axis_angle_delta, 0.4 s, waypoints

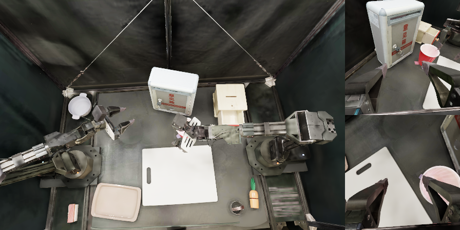R 81 -16 169, 19 58 -79, 87 -47 -14, 66. L 171 192 241, 48 -82 -30, -83 -54 14, 65. Camera -166 22 1066, 37 -3 -93, -6 -100 0

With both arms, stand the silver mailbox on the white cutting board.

right position: 11.5 -11.8 4.9; rotation: 0.50 -0.61 -0.62 20.5
left position: 11.2 -4.9 -0.7; rotation: 0.78 0.02 -0.63 20.7
